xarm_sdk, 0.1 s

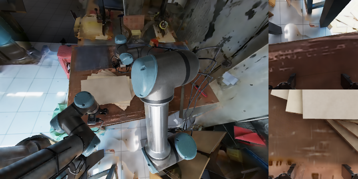R 656 -87 6, -2 0 -100, 0 100 0, 88. L 288 134 8, 2 -1 -100, 15 99 0, 88. Camera 81 -1 757, 43 -19 -89, -21 -97 10
right.set_servo_cartesian([655.6, -86.9, 6.4, 180.0, -0.9, 179.9])
right.set_gripper_position(850)
left.set_servo_cartesian([287.7, 133.7, 8.1, -179.8, 1.1, 171.1])
left.set_gripper_position(850)

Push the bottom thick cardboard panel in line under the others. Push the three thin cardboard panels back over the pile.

right.set_servo_cartesian([645.9, -67.4, 3.3, 179.9, -0.9, 183.4])
left.set_servo_cartesian([302.8, 132.2, 3.0, -179.8, 1.1, 171.1])
